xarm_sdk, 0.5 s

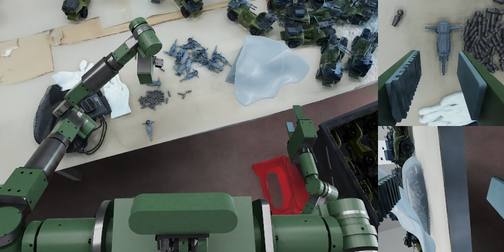R 400 -399 15, 93 0 -37, -37 3 -93, 86. L 550 118 70, 0 0 -100, -100 0 0, 34. Camera 20 -3 1099, 31 -2 -95, -2 -100 1
right.set_servo_cartesian([399.5, -399.5, 15.5, -111.6, 1.5, -90.4])
right.set_gripper_position(850)
left.set_servo_cartesian([550.0, 117.5, 69.9, 179.8, -0.2, -89.9])
left.set_gripper_position(339)

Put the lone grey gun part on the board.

right.set_servo_cartesian([399.5, -399.5, 15.4, -111.6, 1.5, -90.4])
left.set_servo_cartesian([543.9, 116.2, 47.5, 179.7, -0.2, -89.1])
